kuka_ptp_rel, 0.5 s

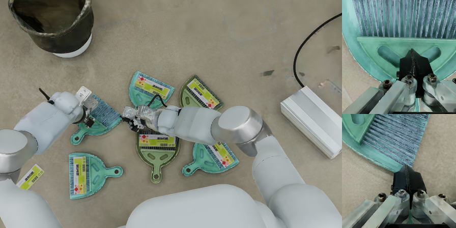R joints -15 90 -91 34 72 4 -4, 487 130 11, 38 58 -71, 85 -52 3, 0. L joints -2 -62 94 -50 -75 28 15, 490 245 24, 9 -10 -99, -76 -65 0, 0. Camera 88 22 1473, 25 -5 -97, -20 -98 0

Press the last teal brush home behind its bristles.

R: PTP_REL {A1 3.38, A2 -5.03, A3 0.09, A4 10.84, A5 -0.19, A6 -2.57, A7 4.36}
R: GRIP(40.0)
L: PTP_REL {A1 -3.42, A2 4.20, A3 0.39, A4 -7.20, A5 0.27, A6 1.37, A7 -1.53}
L: GRIP(40.0)
